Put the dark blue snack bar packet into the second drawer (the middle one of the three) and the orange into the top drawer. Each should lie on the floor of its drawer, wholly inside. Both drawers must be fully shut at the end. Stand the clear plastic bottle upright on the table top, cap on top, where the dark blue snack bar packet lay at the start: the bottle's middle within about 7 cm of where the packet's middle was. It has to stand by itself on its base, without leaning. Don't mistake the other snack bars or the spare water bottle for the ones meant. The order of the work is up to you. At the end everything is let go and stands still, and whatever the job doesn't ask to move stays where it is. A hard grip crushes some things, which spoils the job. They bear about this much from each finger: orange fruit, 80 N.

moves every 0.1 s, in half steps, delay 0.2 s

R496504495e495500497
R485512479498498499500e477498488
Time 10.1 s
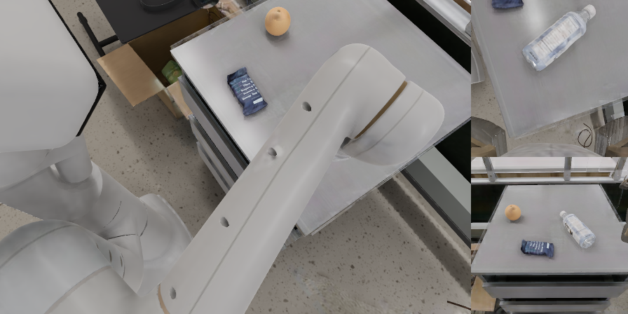C569 R543635307514595527409523467182e455594241

R471524456497494498500e453496478
R454532437495494497500e427494469
R438540424493494496500e405494467
R424550418491492495500e387494473
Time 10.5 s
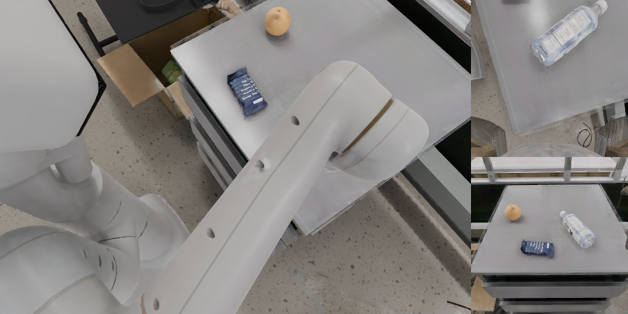C569 R538640300514596526410523462182e447593238

R412556418489490495500e376494484
R406562421486490496500e369496499
R403570424486494496500e367496517
R403574429487496499500e372494532
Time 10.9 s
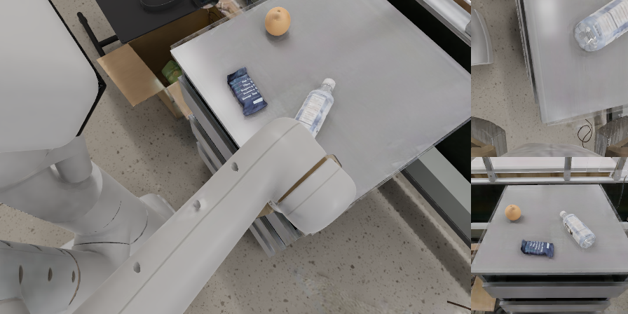C569 R522652285515597520415523452182e425591235

R405570437486496501500e387496543
R417566449485496502500e405496547
R428556460486496503500e424496547
R445542471492498502500e445498539
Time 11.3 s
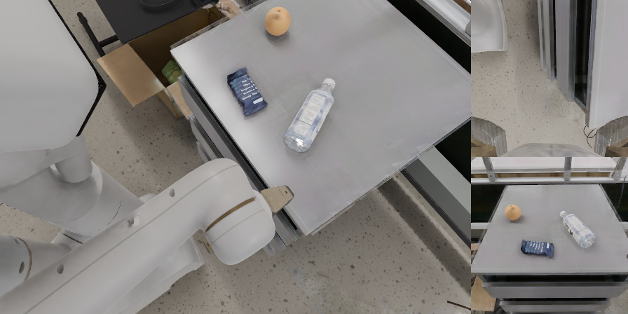C569 R504667273514598511418517446182e404591241

R467526482494500501500e465498526
R486508492e485500512
R497502498
hold
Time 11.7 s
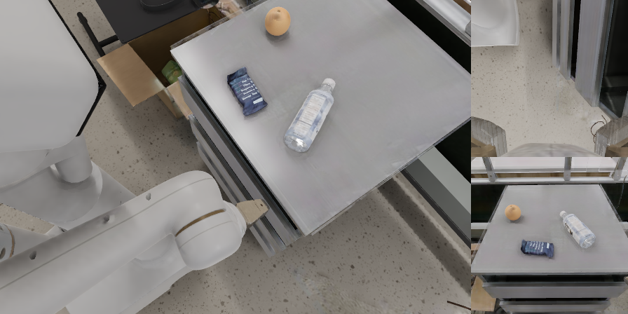C569 R496673269513599506418514444182e395590247

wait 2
R498530499
R498560499
R497586498497502501500
R494598499
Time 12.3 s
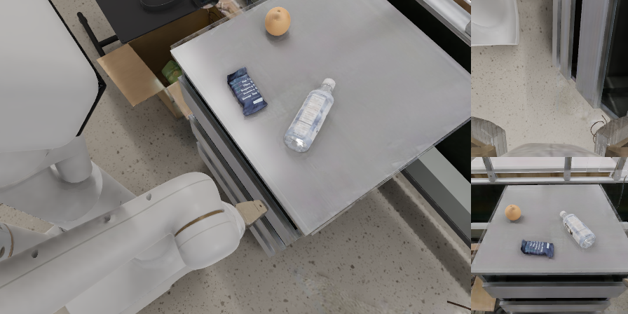C569 R496678269513599506418514444182e396590246

R493612500
R494622499498498503500
R493630500
R493632503498498503500
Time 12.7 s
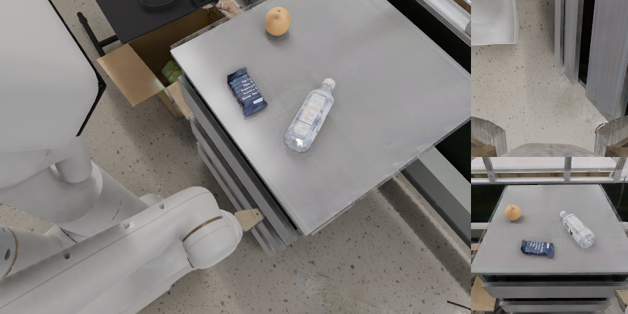C569 R496700268514599504418514445182e404591243

R491634504
R490634505498498503500
R491634504
R493632507500496504500
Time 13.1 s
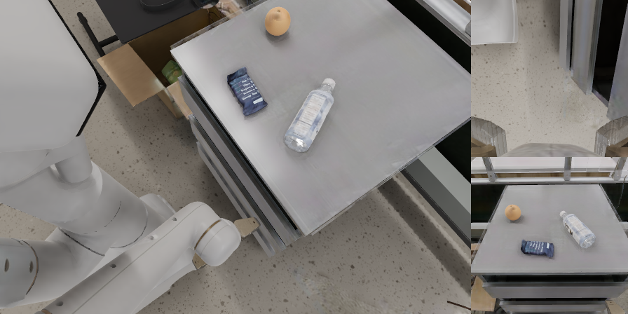C569 R495726268514599502417512446182e424595234

R502626515501496503500
R512620526503496499500
R527604540508496495500
R534590547511496493500
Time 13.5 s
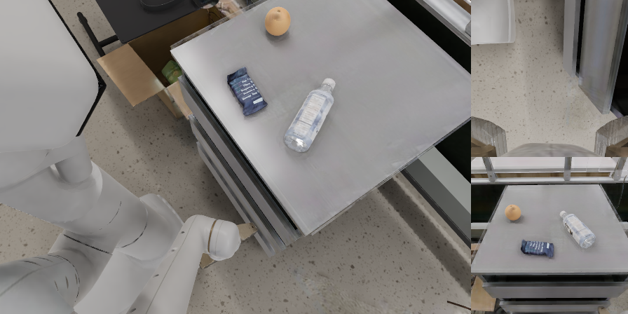C569 R497748269515599501417513445182e448603228

R544574551512498491500
R547564553512500491500
R541560544509500494500
R534558537
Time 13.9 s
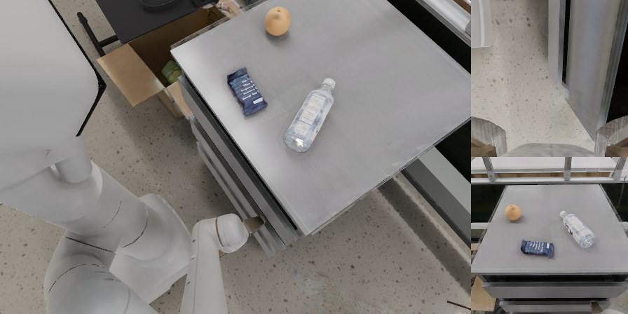C569 R506764278523597509420524445182e472617224

R525556527
R523554524502500501500
R522552518
R522552518
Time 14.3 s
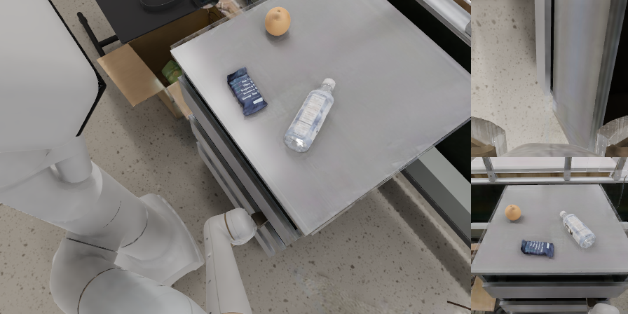C569 R514775286525596512421528445182e487632222

R513532510
R501514503
hold
hold
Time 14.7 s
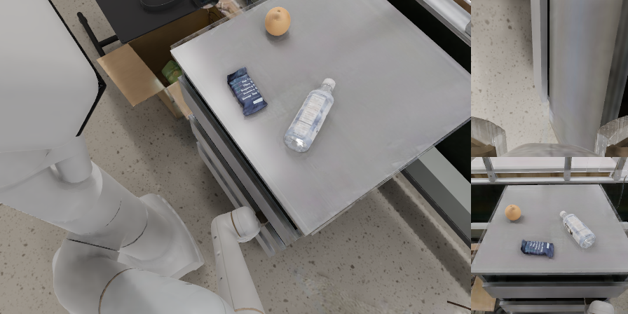C569 R517782288525596512421527445182e494639222

R487500490
R474500482
R463500472
R463500472
R447500460499500502491
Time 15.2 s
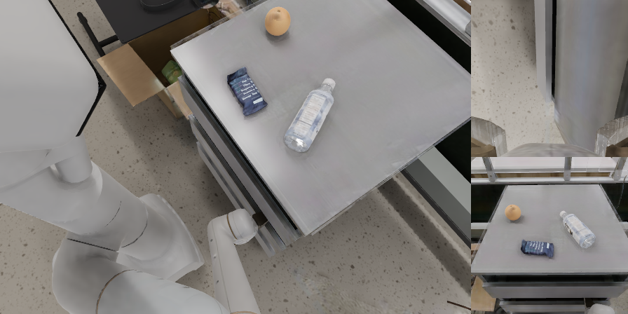C569 R513781286525596513421528445182e491639220

R432500451499500502491
R418496442497502505480
R411494438493502507484
R405488432491502511472
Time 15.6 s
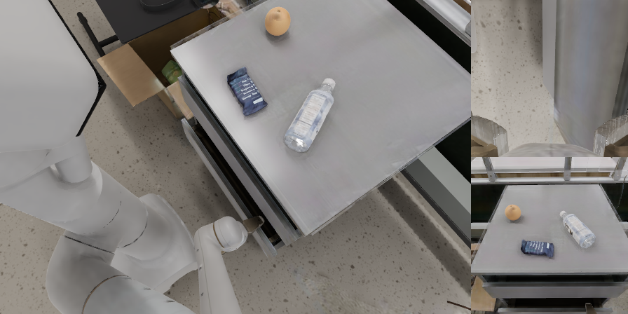C569 R503780279526596513421528445171e483636215

R399484428489502514478
R397482427487500513469
R400482429488500512478
R415488440493500507481
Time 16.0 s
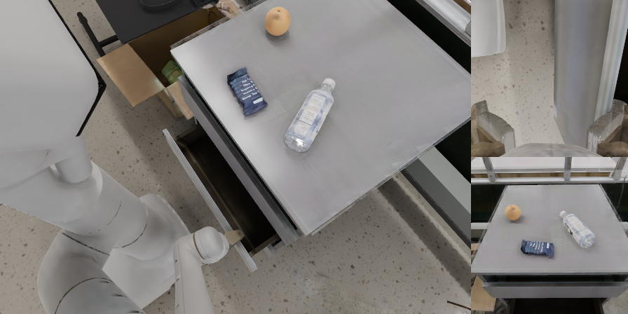C569 R485776267519598507419520444140e470628212

R430494450495500504490
R465496474497502501495
R489498491
hold
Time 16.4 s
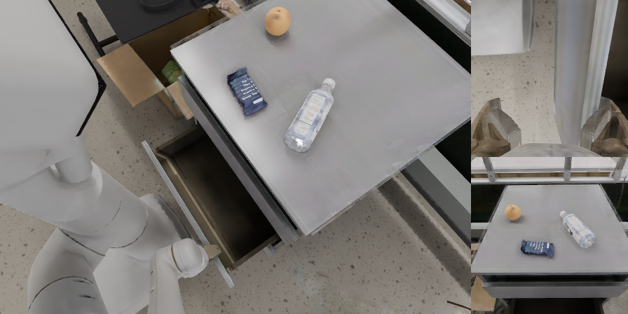C569 R472774258515599503419515444121e460623211

hold
hold
R507470504500500500492
R515442509500500500492
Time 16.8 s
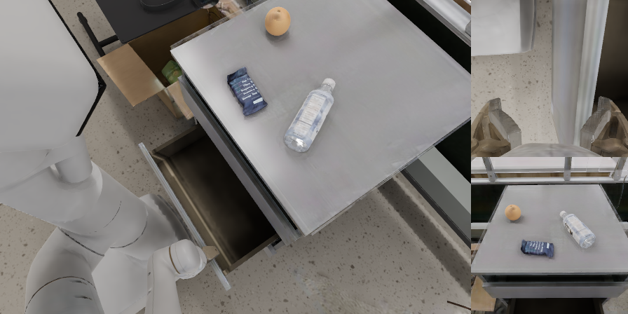C569 R472774258516599503418515444121e457620213

R530418512499498497487
R535408515498498496491
R548394520495500492493
R556382527494500487500
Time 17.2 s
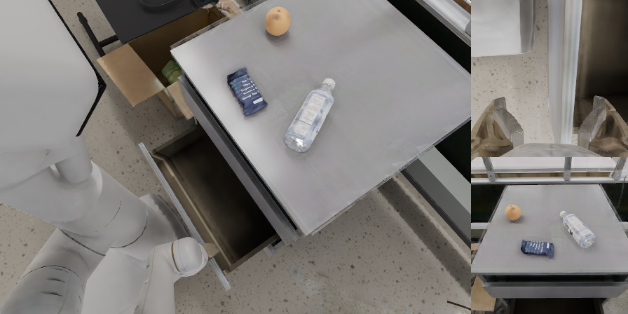C569 R474761260513599503418513444106e445607223

R563376532493498484500
R563376532492498486500
R559376534494500487500
R552376537497502489500
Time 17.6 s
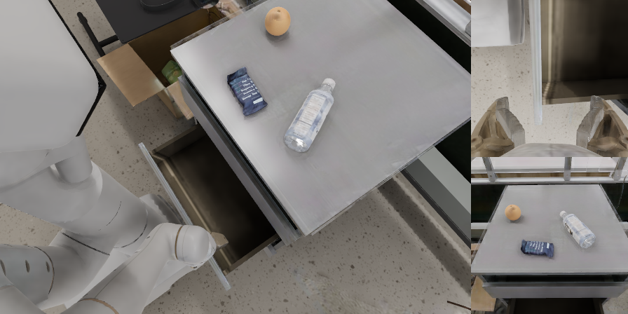C569 R484738266519598499420515443104e424594237

R542374538500502493500
R537376539
R529376544504504500500
R524376548508504502500
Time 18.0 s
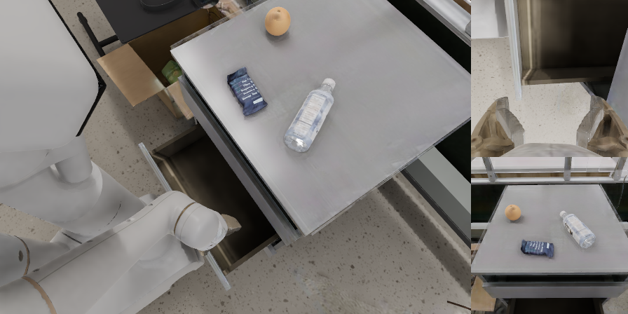C569 R491717273523597498420517442103e408591243

R517378553511504505500
R510380553514504508500
R507380558515502509500
R506382563515502509500
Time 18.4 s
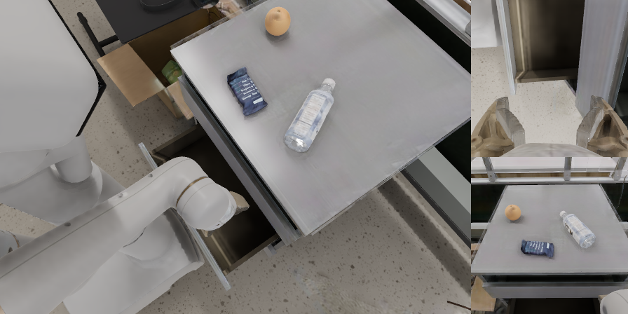C569 R495689284518598504418517446103e401590245

R505392576515502509500
R508402587517504510500
R509422604514502511500
R509436616514500511500
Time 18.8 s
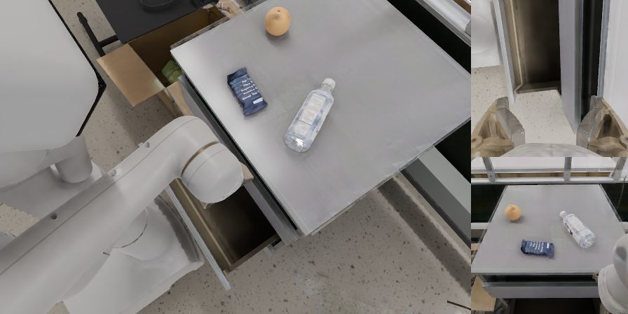C569 R496667298511598514415516451103e407591243

R508458627514500508500
R510472628512500507500
R506486619509498508500
R505492611507498507500
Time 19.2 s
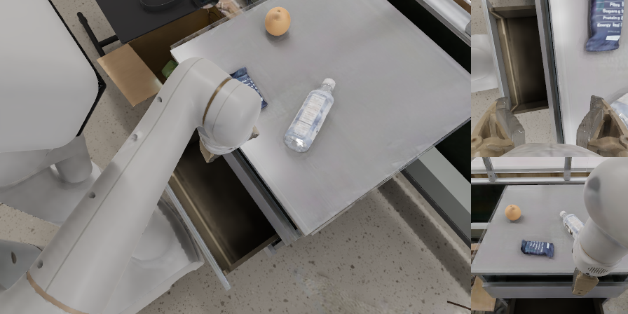C569 R498657322506597522412515455103e427592240

R502494595506498506500
R503494586506498506500
R503498549
R498502518
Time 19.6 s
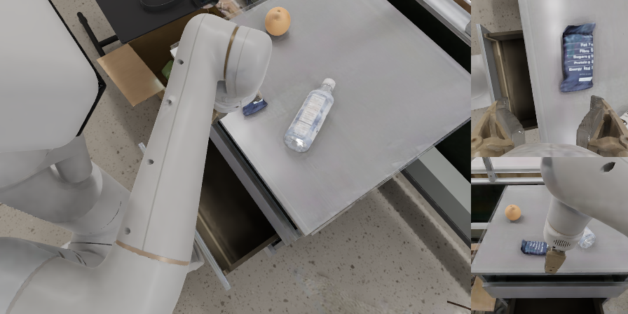C569 R499655341502597526411514457103e447595242

hold
hold
R512512526493500503500
R524522548485500505500
R527534566483496508500
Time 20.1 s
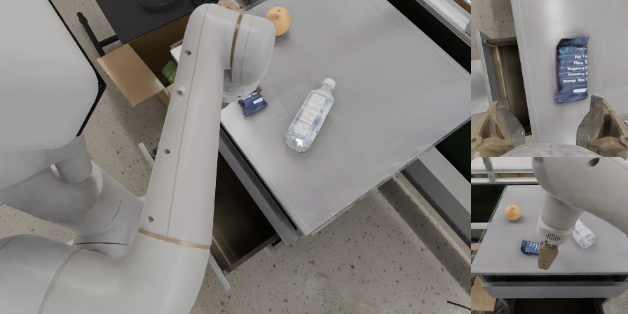C569 R500655344502597525410512457103e457597246

R528538569483496508500
R522550556487496506500
R514558542491498504500
R506556520493500503487e519500526
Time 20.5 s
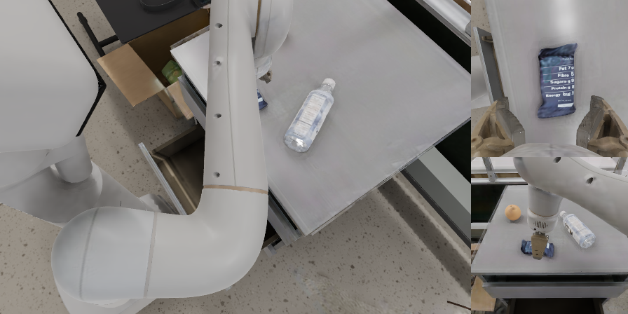C569 R505663356497599514411504455103e475601257

R501554510499498502487e503492514
R499526502500498500460
R498506499500500500460
R500500500500500500460
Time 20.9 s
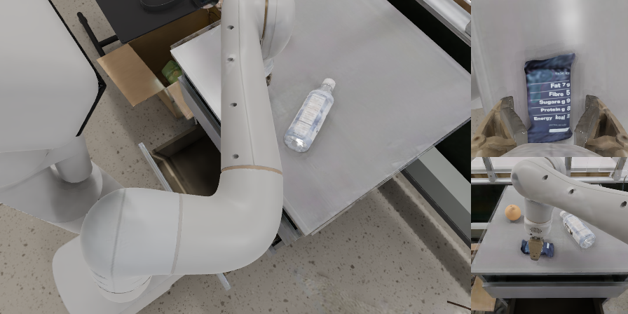C569 R506672358496599511411501454079e480602262

R502500501500500500460
R502502501500500500460
R502500501500500500460e491490504
R500472500502500497460e477480500
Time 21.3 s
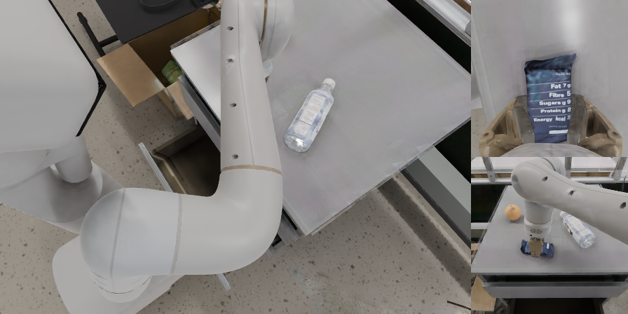C569 R506672358496599511411501454056e479602261

R497442498504500490490
R488418493509500482490
R485414491514500473490
R488446493512500481490
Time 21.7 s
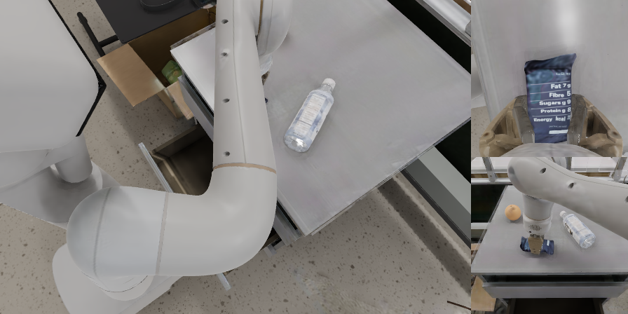C569 R506664358501599513411507455056e474599260

R494478494504500493490
hold
hold
R481500474499498502490
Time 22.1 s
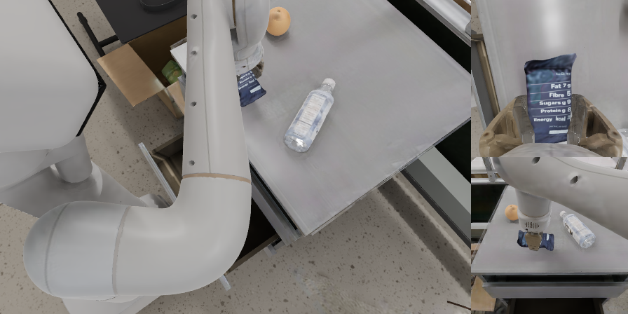C569 R504657357510598518412517455056e465596255

R464504447496498502490
R453504424494498501490
R448506416494498501490
R442516403494498501490
R438528394493496503490
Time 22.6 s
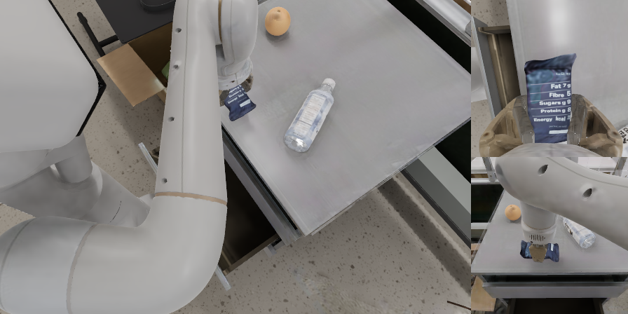C569 R495659344507599514413513452056e453593248

R447554395494498501490
R458576404494500501490
R473598418493500500490
R486612435
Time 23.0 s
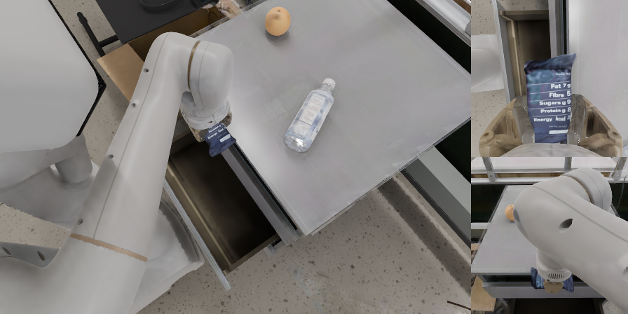C569 R484670324504599510415508448056e431591241

R494622449496500502490
R501626456496498502490
R504630463
R504632463498498503490
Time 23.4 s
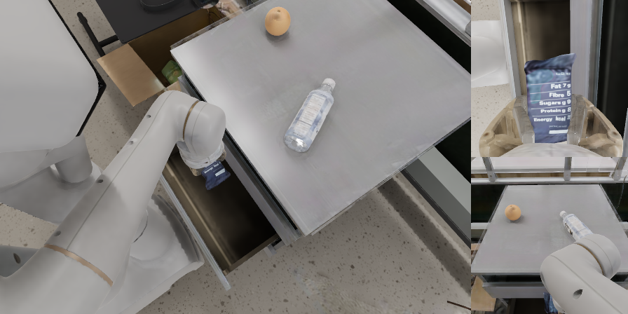C569 R483694313504600508416507447056e426591240

R506632464
R506632468
R505634473501498506490
R506636475502498508490
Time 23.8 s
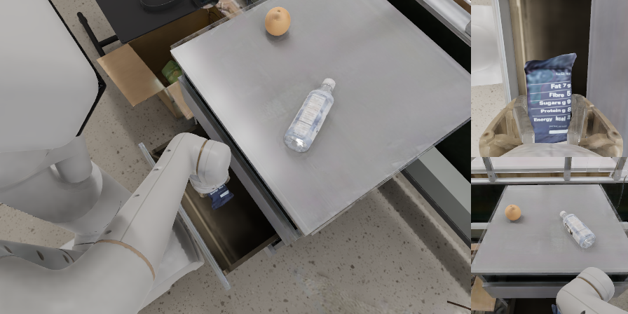C569 R485717307504600507416507446056e437592242

R507636474502500508490
R506638475501498506490
R506638475501498506490
R505638477502498508490e657588527
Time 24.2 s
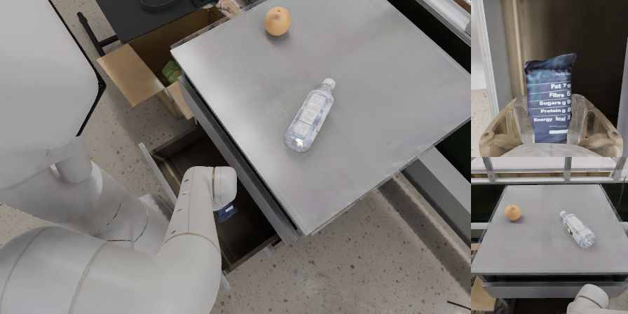C569 R488747302503600509416507446056e466600247

R504640474502498508490e652614502
R503640472502502508490
R498624477502504508490
R494606482500504507490
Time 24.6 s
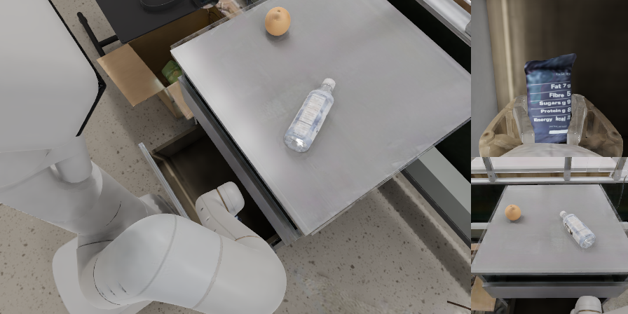C569 R492774298501599512417508444056e493618250

R493582489
R491566492e543582480
R494536494e522548483
R495514497
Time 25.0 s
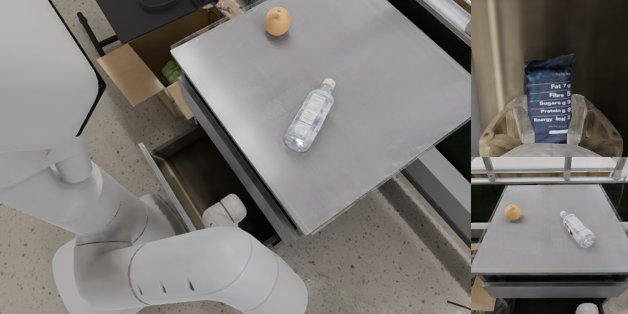C569 R492791296499599512417506445056e507636247

hold
hold
R501500498500500500530
R501500498500500500530
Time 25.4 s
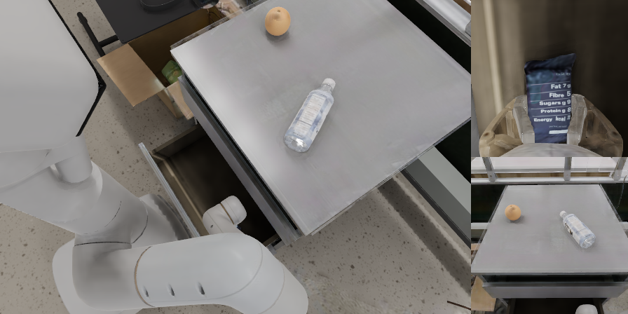C569 R491792296498599512416505446056e509640245

R501498498500500500526
R501498498500500500507
R499470497
R498440499
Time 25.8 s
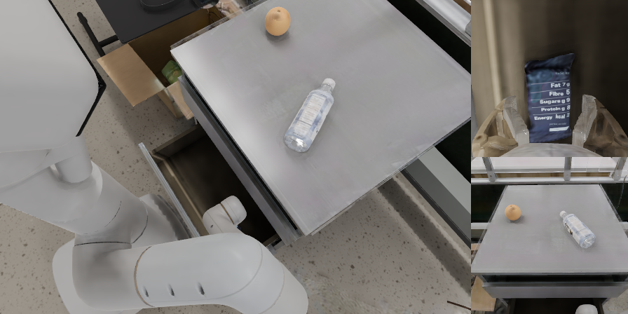C569 R491792296498599513416505445085e508638245

R503416502
R505406503
R502388497496498491483
R500376493495500485483e363384490
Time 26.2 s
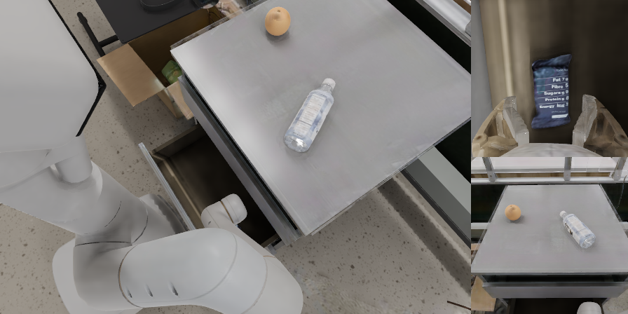C569 R490778296496599512416504446085e496624246

R486382477494498482472e343396473
R471394452493500481481
R451438423492500483479
R441476405493500484488
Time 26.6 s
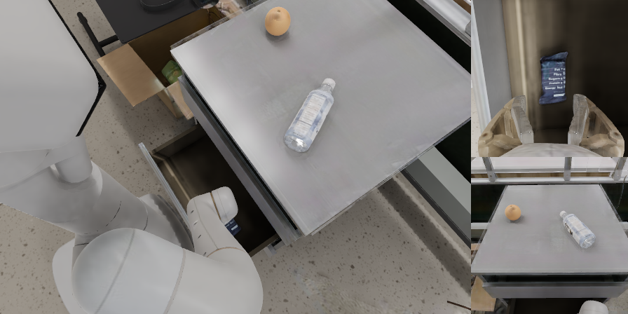C569 R485756291504600508417508446052e471605244

R430498393493500489485
R429500395493500489490
R431508399493500489486
R433516402495502490490
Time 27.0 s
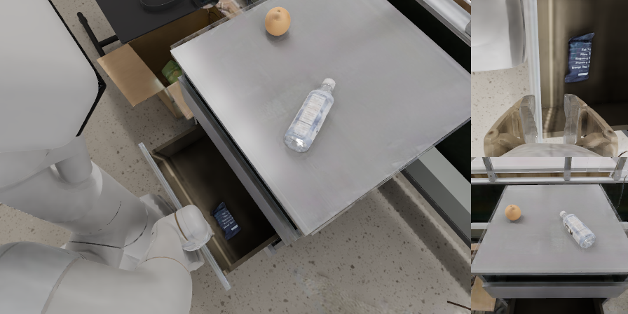C569 R472754271513599504418513445033e447597240

R457544440496502495494
R482568475
R490580505e638606402
R492580509504502505500e633618410
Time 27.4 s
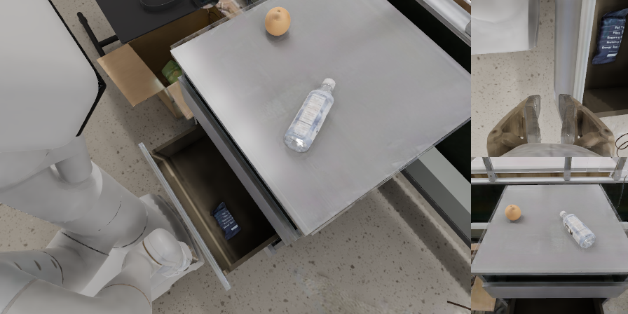C569 R465761258520598499419517444023e443603232

R489550507504504505500
R488520509
R499502502
hold
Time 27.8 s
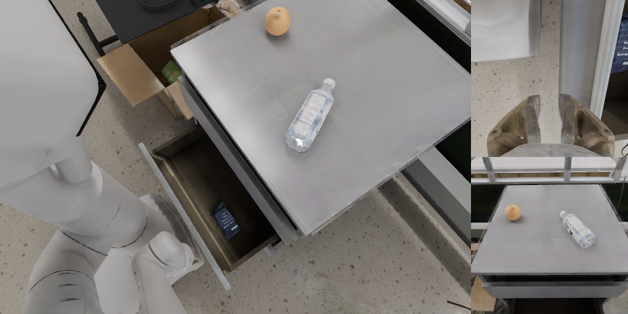C569 R464771259518598501418516445023e461617220

hold
R511502509
R521502515
R526502518
R527502517
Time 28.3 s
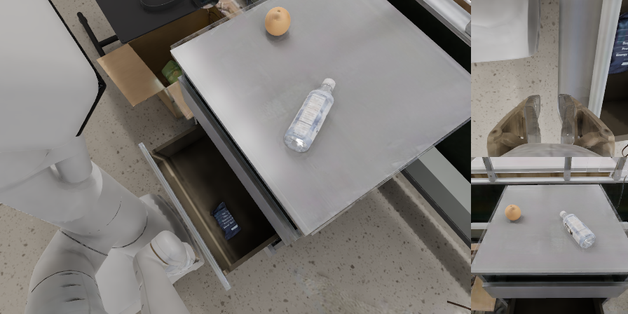C569 R465771260518598501418516445023e463617220

R536504525500500500517
R551504536501498498517
R572510551503498495540
R580516557505498496537e565540505
